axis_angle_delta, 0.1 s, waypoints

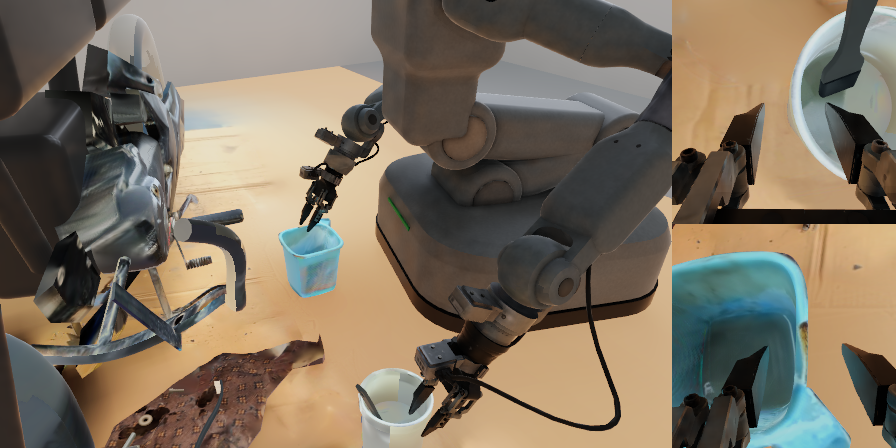R 249 -111 140, 54 22 -82, 22 -97 -11, 51. L 182 540 149, 48 -1 -88, 12 -99 8, 40. Camera 424 1037 800, -19 -85 -49, -98 22 0

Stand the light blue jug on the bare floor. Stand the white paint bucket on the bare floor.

right position: 1.5 0.1 -2.2; rotation: -0.83 -0.52 -0.21 1.0; gripper: 5.0
left position: 1.2 0.3 -2.3; rotation: 0.42 -0.91 0.01 0.1; gripper: 4.0
